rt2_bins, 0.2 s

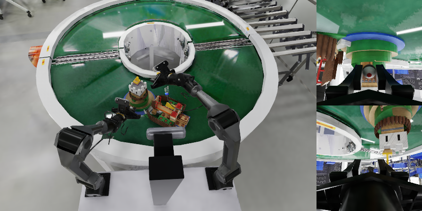R 484 0 217, 61 55 -57, -68 74 0, 35. L 380 145 81, 77 -32 -55, 36 93 -4, 24. Camera -181 28 920, 57 -4 -82, -5 -100 1

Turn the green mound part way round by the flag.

0 125 150 129 133 123 134 149 128 130 129 128 126 128 255
